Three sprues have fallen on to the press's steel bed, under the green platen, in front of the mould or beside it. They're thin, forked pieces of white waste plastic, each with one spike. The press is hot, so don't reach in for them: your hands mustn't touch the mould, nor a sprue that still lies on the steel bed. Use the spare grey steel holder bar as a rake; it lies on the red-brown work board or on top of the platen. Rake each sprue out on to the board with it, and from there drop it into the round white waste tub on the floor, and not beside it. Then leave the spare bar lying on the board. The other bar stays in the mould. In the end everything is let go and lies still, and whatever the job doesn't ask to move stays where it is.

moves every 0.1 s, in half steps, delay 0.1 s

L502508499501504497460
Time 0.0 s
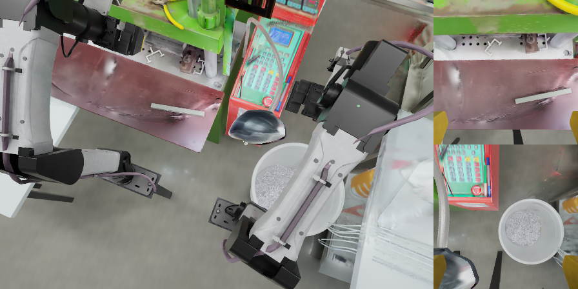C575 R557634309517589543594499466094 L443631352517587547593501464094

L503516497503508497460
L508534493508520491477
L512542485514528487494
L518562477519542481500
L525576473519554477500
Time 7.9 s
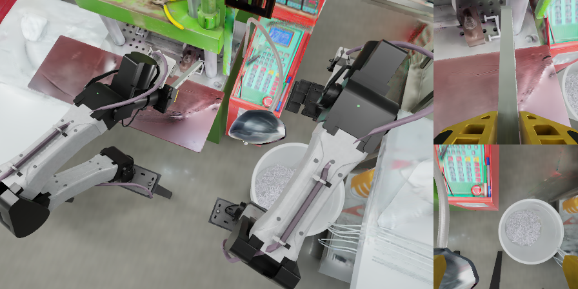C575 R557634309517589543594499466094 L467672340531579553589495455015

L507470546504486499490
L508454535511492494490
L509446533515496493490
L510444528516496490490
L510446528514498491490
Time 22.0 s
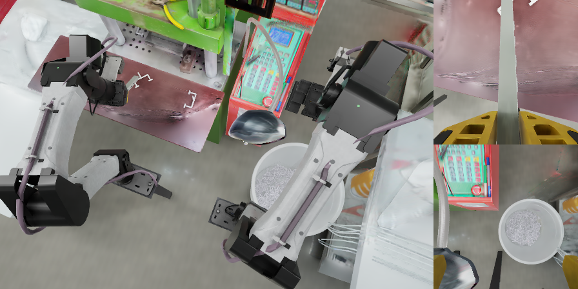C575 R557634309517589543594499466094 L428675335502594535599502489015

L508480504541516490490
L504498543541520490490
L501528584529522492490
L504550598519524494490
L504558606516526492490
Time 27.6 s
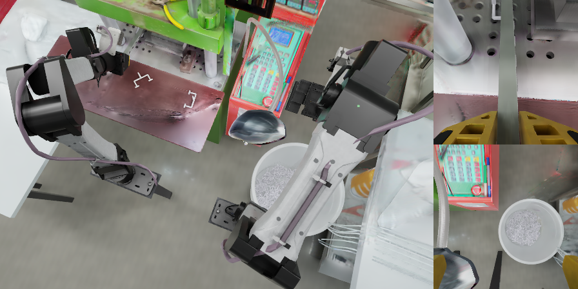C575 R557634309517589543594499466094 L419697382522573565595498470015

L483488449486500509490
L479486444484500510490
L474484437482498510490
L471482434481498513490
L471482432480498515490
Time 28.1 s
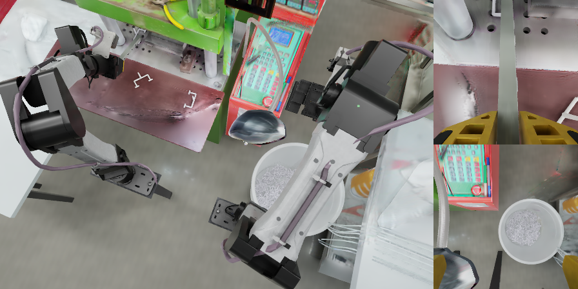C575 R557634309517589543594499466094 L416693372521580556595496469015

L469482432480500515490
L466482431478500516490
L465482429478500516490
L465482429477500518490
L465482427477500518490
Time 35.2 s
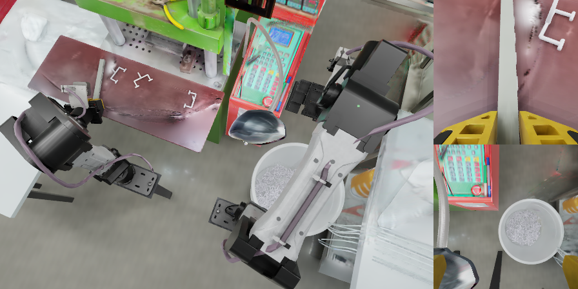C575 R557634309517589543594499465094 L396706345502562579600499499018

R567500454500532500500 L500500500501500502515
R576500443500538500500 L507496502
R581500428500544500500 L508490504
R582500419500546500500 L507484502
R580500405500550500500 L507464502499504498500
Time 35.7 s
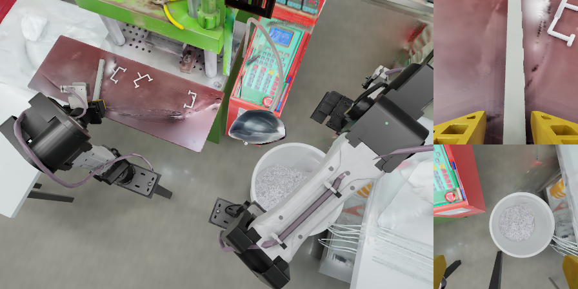C575 R574634296529589536580499440094 L396707345500563578600499501033

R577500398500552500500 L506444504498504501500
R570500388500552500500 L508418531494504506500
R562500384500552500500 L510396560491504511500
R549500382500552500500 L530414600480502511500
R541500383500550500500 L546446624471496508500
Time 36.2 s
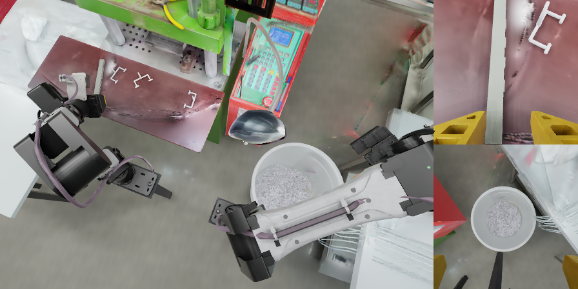C575 R589634272541589522550499413094 L401696349503574567600498498033

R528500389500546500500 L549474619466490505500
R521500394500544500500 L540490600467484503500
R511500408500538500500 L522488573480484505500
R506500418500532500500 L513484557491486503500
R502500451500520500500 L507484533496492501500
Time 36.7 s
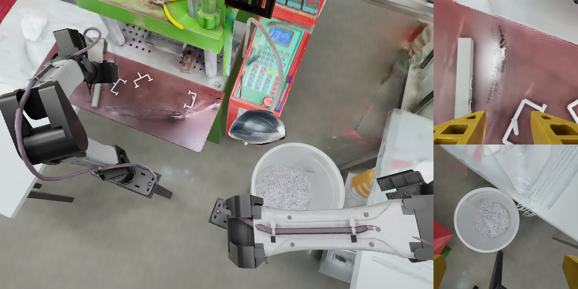C575 R594634250546589508521499402094 L409695367499588548600500501033

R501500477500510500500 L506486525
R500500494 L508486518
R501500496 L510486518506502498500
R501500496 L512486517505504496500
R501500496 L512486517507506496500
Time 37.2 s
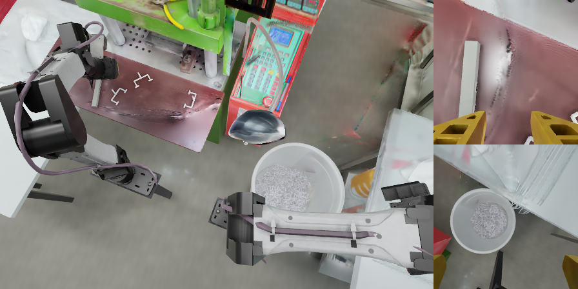C575 R594634247546589507518499402094 L409694368496589546600502505033

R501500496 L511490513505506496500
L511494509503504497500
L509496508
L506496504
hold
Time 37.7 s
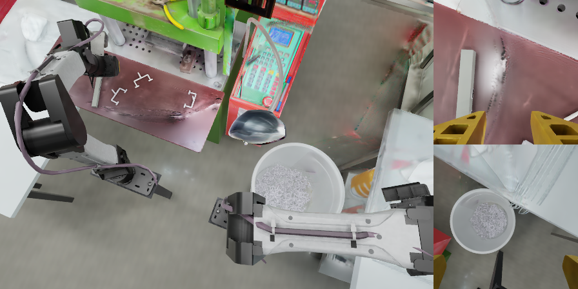C575 R594634247546589507517499401094 L410693369498588548600501503033

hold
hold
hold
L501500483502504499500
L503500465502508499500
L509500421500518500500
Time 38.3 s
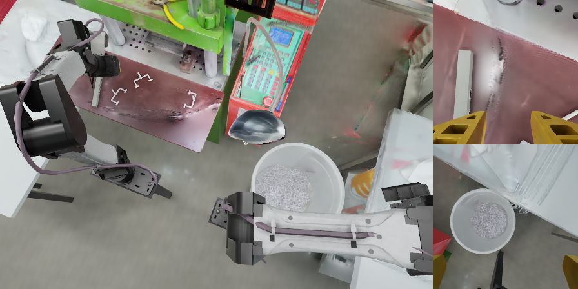C575 R594634247546589507517499401094 L411693369500588548600499502033

L514502379501526502500
L509504383499526503500
L512506409501524502500
L509510446498518501500
L507514464498512501500
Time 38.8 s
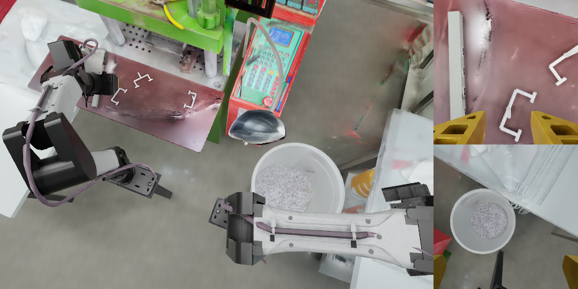C575 R594634247546589507517499401094 L413691353505587549599500490033

L504514475498506501500
L502516476
L501514478
L501514478
L499510484
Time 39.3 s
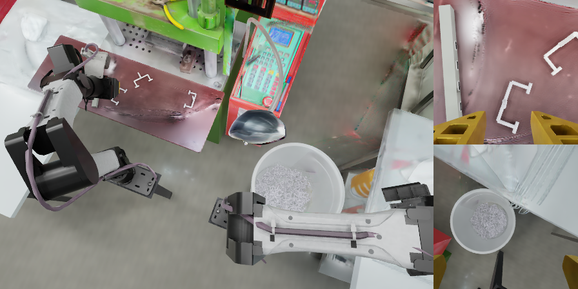C575 R594634247546589507517499401094 L413692351506587548599500487033

L499506490
L501504496
hold
hold
hold
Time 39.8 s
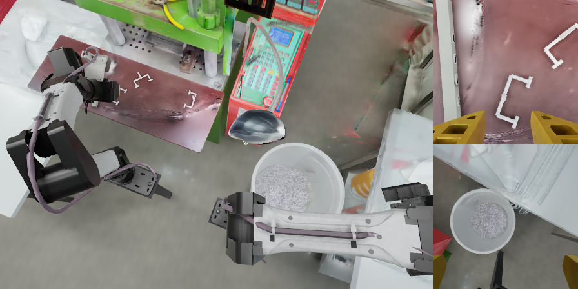C575 R594634247546589507517499401094 L413693350506587548599500487033

hold
L501504502
L499508503
L499522509
L499536511
L503552509
L505560509492500496500
L507554508492500496500
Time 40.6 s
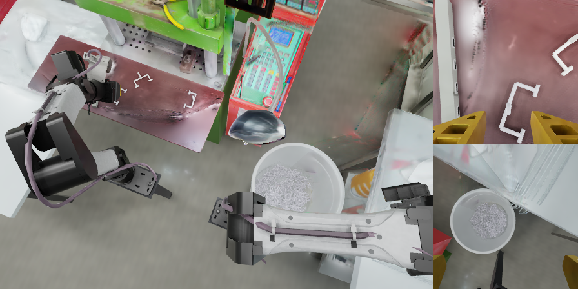C575 R594634247546589507517499401094 L412698352505586551599501487033

L506548506492500496500
L508536504495500497500
L509526501
L508518499495498497500
L506514500495498497500
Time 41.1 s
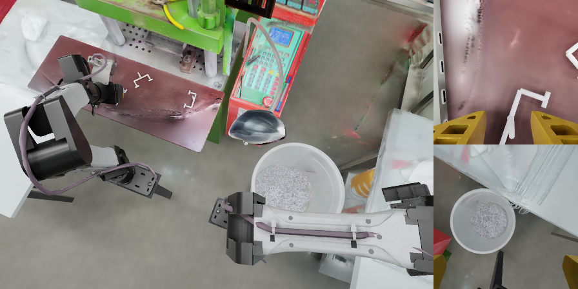C575 R594634247546589507517499401094 L412704353506586550599501487033

L506512500
L506512500
L504512501
L502510499
L500506500
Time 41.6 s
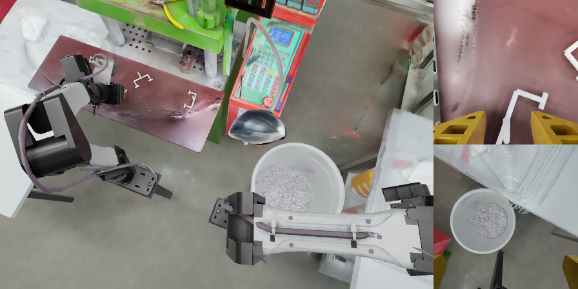C575 R594634247546589507517499401094 L413705353507587548599499487033

hold
hold
hold
hold
hold
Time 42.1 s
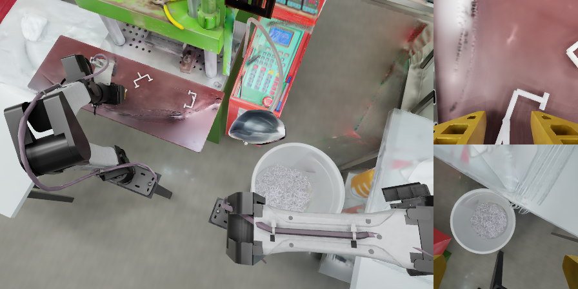C575 R594634247546589507517499401094 L413705353506588548599500488033

L501498502500500500467
L501498502500500500467
L501498502500500500490
hold
hold
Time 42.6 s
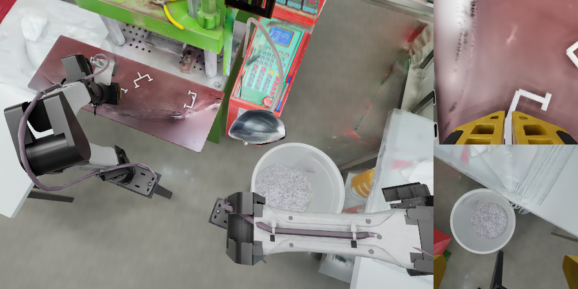C575 R594634247546589507517499401094 L413705353506588548599500488004

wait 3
L499490498
L498482494
L496454489
L493430485
L500392487513506502497
L504366488520510502497
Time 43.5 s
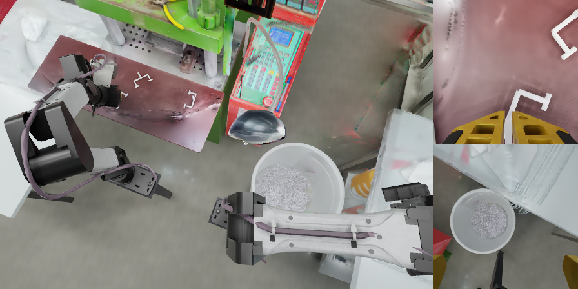C575 R594634247546589507517499401094 L415699347508590542599496488004

L543354483529522499497
L576354481536534494497
L609360474540544488497
L630364471543550483497
L636366466542550480497
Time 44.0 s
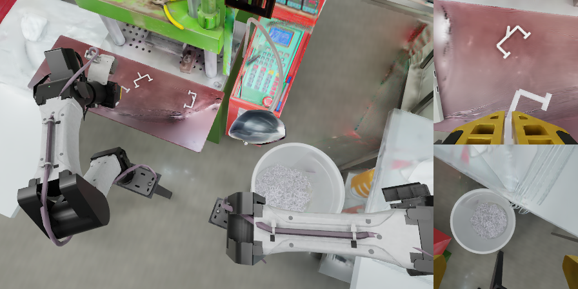C575 R594634247546589507517499401094 L430674340521582553594496467004

L638368459538548476497
L638372453534546476497
L638376447530544475497
L632384441525542475497
L625388439525536475497
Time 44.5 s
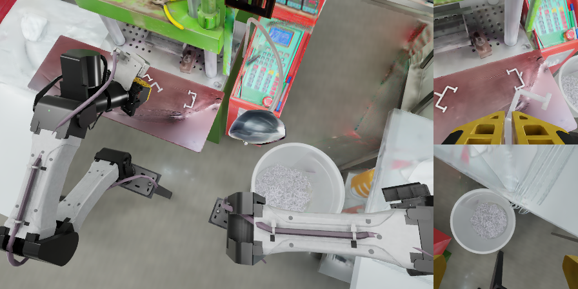C575 R594634247546589507517499401094 L462650329555563554572497430004

L620394436523534475497
L615400434519532475497
L614412432515530476497
L617424427512532479497
L622440425510532480497
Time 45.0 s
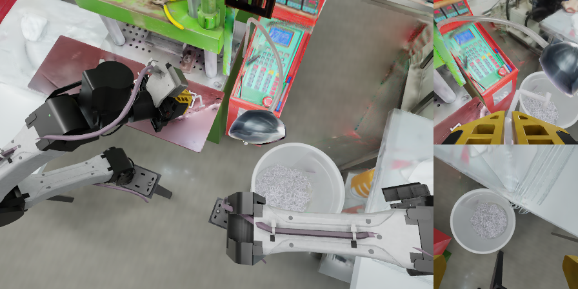C575 R594634247546589507517499401094 L491632310582545535540498408004

L627448425508532480497
L636464433506528485497
L641474437505526490497
L650490451504522494497
L655492458503520497497
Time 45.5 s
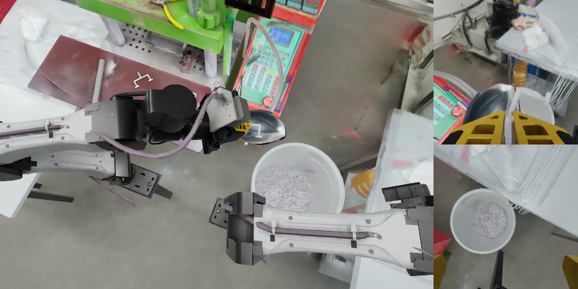C575 R594634247546589507517499401094 L524629295591538514516499401004

L659502469504514499497
L662506473504512499497
L661512477503512501497
L662510481503510501497
L645506485502510499497
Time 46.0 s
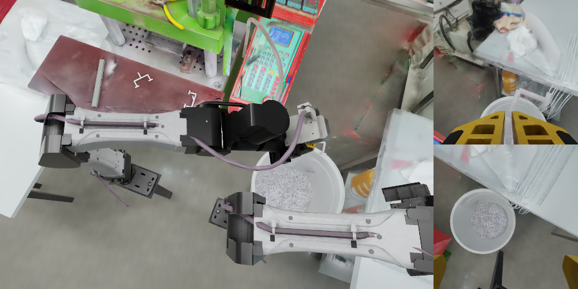C575 R594634247546589507517499401094 L560636290590543508509499400004

L625502483502510499497
L587496488504508499497
L559490488503508497497
L529484492503506497497
L515482495503506495497
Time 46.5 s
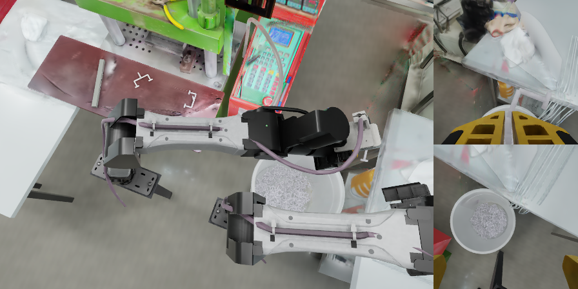C575 R594634247546589507517499401094 L578640288589544505506499400004

L507482496503504495497
L505486496503504497497
L505486496503504497497
L505486496503504497497
L505488496
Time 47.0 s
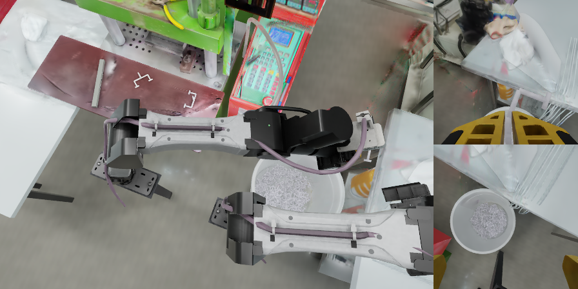C575 R594634247546589507517499401094 L578638287590543505505500400004

L503494497
hold
hold
hold
hold
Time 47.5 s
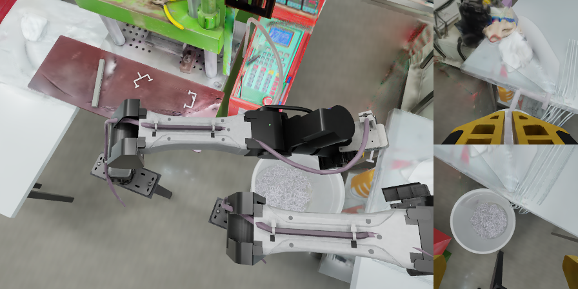C575 R594634247546589507517499401094 L579638287590543504504500400004

hold
hold
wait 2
L500500500500500500531
L500500500500500500531
L501500502500500500519
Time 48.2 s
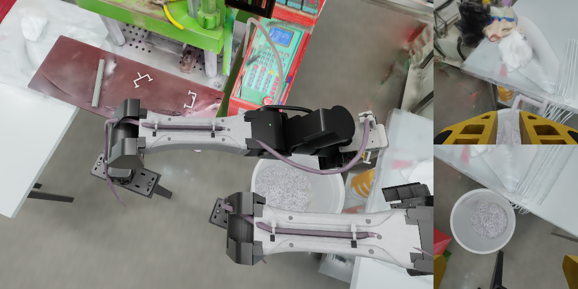C575 R594634247546589507517499401094 L579637287590543504504500400033

hold
hold
hold
hold
hold
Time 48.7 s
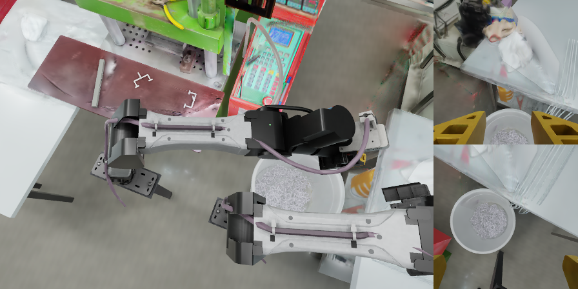C575 R594634247546589507517499401094 L579637287590543504504500400034

L486498503
L473496503499498498500
L435488507501496497500
L396474512501494496500
L356440517500492487500
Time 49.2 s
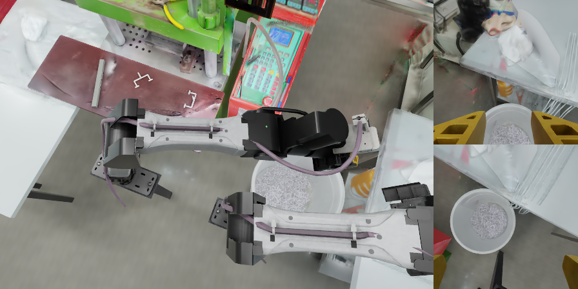C575 R594634247546589507517499401094 L572642287588547503504500400034

L333418523502490480500
L319424527501488483500
L319440534501486485500
L319464546499480492500
L321482552499476496500
